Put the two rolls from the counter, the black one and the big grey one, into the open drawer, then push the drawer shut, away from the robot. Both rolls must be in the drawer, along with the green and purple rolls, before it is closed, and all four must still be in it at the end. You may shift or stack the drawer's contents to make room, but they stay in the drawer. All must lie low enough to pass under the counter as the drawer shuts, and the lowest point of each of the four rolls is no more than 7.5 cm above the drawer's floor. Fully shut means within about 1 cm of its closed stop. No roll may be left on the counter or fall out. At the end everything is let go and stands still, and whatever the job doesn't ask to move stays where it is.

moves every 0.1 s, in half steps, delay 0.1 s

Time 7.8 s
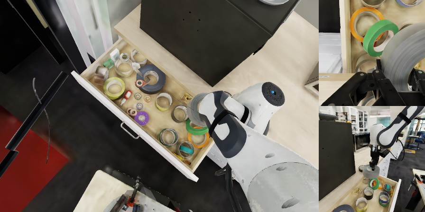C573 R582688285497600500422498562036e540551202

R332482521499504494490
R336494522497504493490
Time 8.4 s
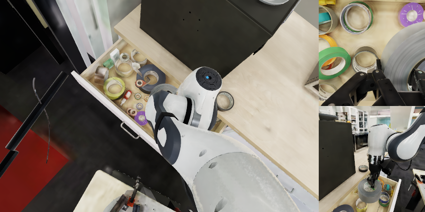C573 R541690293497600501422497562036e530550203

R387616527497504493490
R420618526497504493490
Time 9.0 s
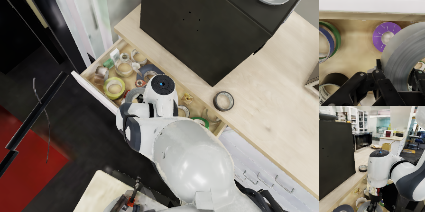C573 R519713296497600500422498563036e525561219

R512490518500502493490
R509486514500502493490
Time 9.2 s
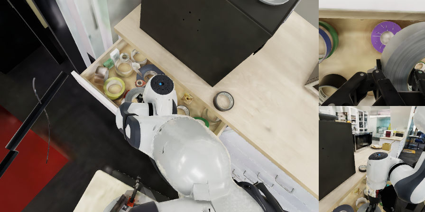C573 R519713297497600500422498563036e525562220

R511490508499502494490
R508492503
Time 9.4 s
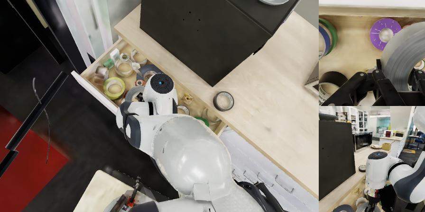C573 R519713298498600501423498563036e525562220

R504494498
R501496496
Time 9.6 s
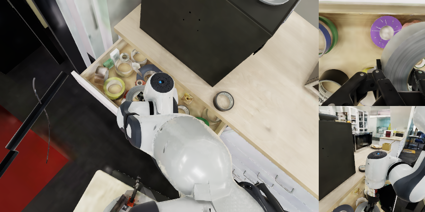C573 R520712298499600501423499564036e525562220

R498496496
R498496496
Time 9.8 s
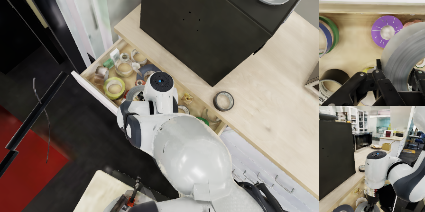C573 R520712298500600500423500564036e525562220

R500496497
R501496498
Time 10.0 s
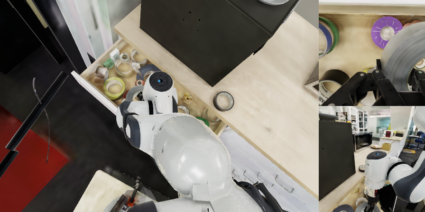C573 R520712298500600500423500564036e525562220

R501496498
R501496498
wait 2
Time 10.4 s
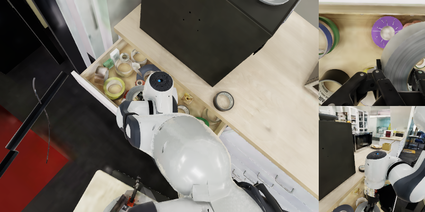C573 R520712298500600500423500564036e525562220

hold
hold
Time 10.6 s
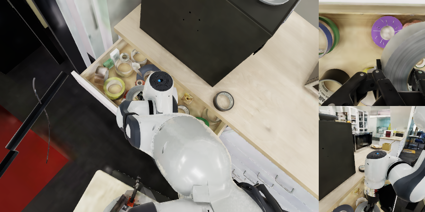C573 R520712298500600500423500564036e525562220

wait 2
R500518500
R500534503
R502560504
R503584507
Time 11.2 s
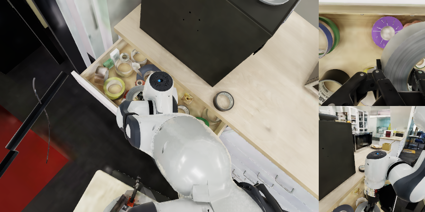C573 R520712298500600499423500564036e525562220

R502592511498500503490
R502592518494498505490
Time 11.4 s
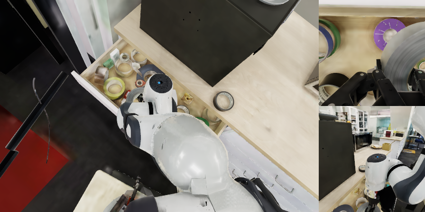C573 R521718296500600498423501564036e525565223

R501582526486498509490
R502574528479498515490
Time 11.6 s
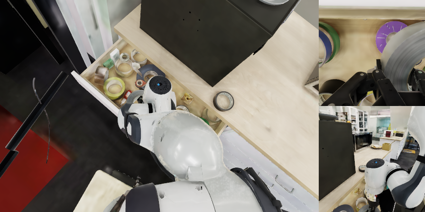C573 R521722295499600496423502564036e525568225

R500564527477498518490
R497556528479500519490
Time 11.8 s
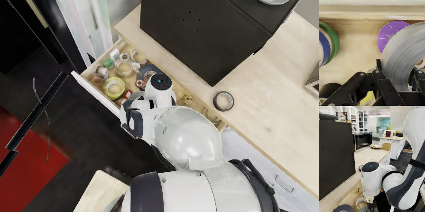C573 R522726296498599490423505564036e527571228

R491546526485500517490
R485536521492500514490
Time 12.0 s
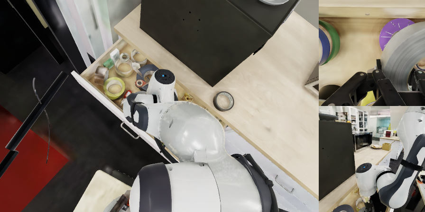C573 R523728297496599485423507563036e529575231

R480528518497500510490
R479522512499500509490
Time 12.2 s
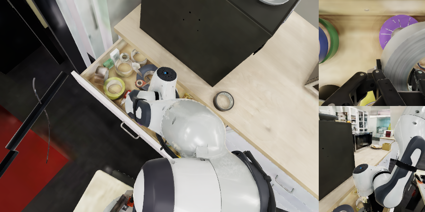C573 R523730298495598483423507563036e530577232

R479518509499500509520
R483516507499500509520
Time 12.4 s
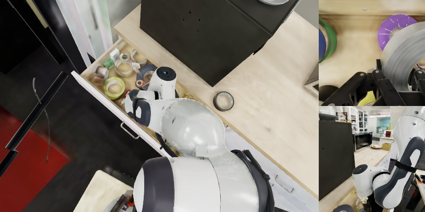C573 R523730298494598483423507563036e530577233

R487514508500500507520
R495514504499500504513
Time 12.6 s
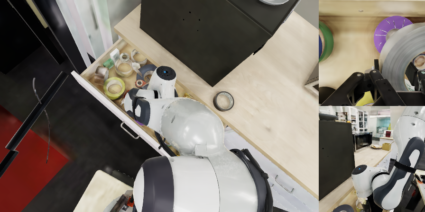C573 R521730299492598483423505563047e530578233

R502490501
R505464504
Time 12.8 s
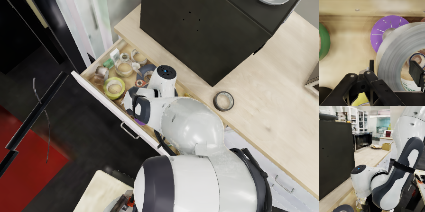C573 R521730300491598483423504563056e531578233

R514410505
R522362501504500498500
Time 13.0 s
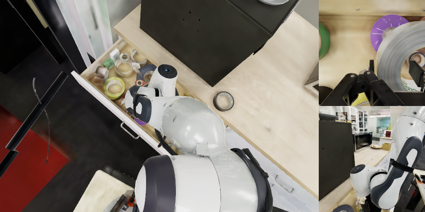C573 R521729301491598482423504563056e531578233

R536322491507500497500
R544302477508500496500
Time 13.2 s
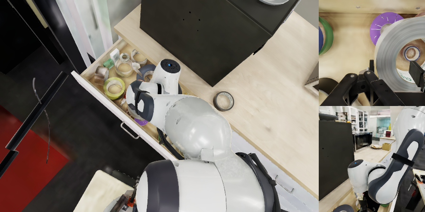C573 R523721303490598483423503563056e531574230

R574314460507500493494
R600336447509500491494
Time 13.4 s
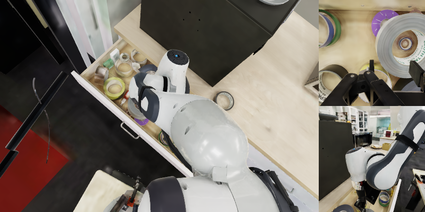C573 R526707305491598485423502563055e532566224

R633384439509500491494
R659424437507502493500
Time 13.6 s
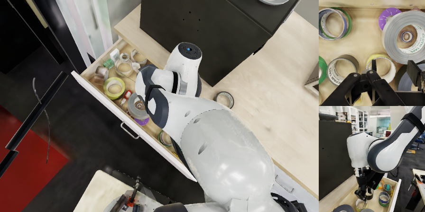C573 R533694304492599488422502563050e533560217

R674460441507502493500
R678482449506500495500
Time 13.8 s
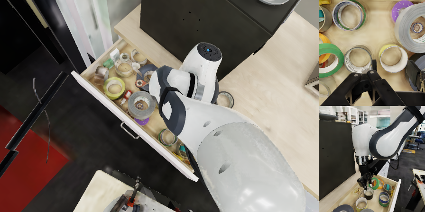C573 R546688301493599490423501563048e535556211

R675490459507500493500
R673492472507500493500
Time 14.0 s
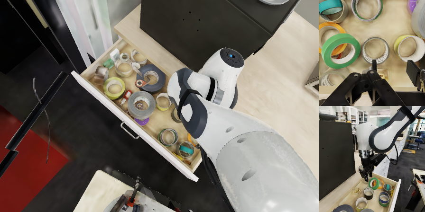C573 R564687297494599491423501564048e539555209

R672492491510500493494
R673492507510500493494
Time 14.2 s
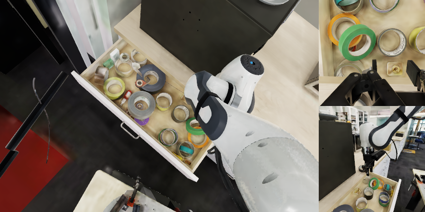C573 R574686295495600493423501564048e542555208

R674500522510500493494
R675506531509500491500
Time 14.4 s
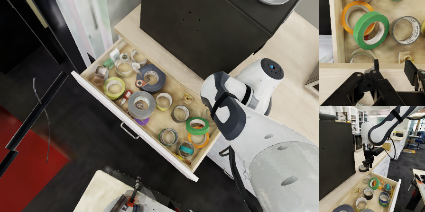C573 R587685295496600495423500564042e545556208

R652512536507500493500
R626512537506500495500
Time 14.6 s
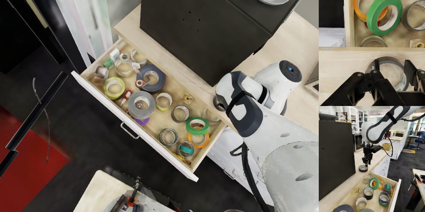C573 R600684297498600498423500564041e550559210

R578512529
R539508521
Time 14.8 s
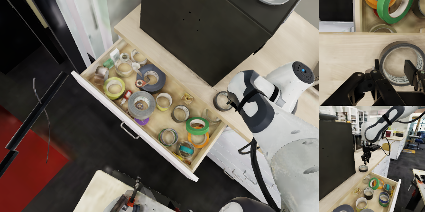C573 R610685298499600500423499564041e553562212

R514504515
R503500510
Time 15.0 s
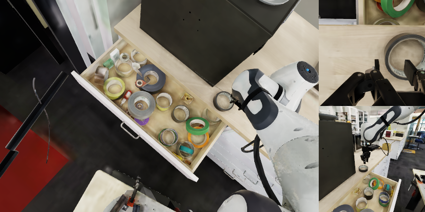C573 R613686300499600500423499564041e555564213

R501498506
hold
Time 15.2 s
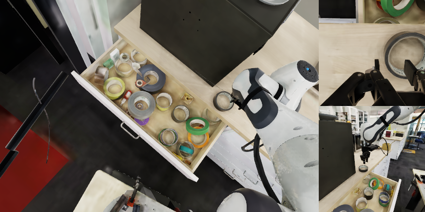C573 R613686301499600500423499564041e555564213

hold
hold
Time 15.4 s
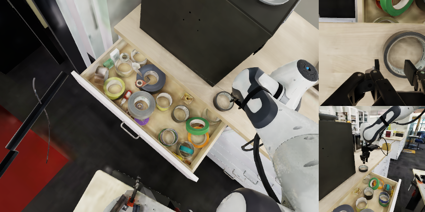C573 R613686301499600501423499563041e555564213

R504502498
R504502498
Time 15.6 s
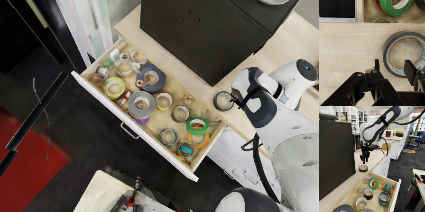C573 R613686301499600500423499563041e555564214

hold
hold
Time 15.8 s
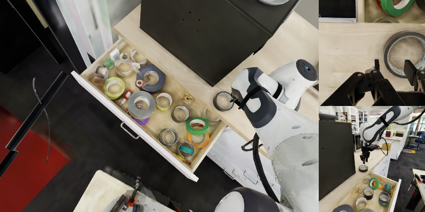C573 R613686301500600500423500563041e555564214

hold
hold
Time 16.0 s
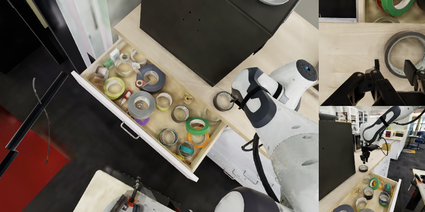C573 R613686301500600500423500563041e555565214

hold
R500520500
R500538500
R500562500
R503578502
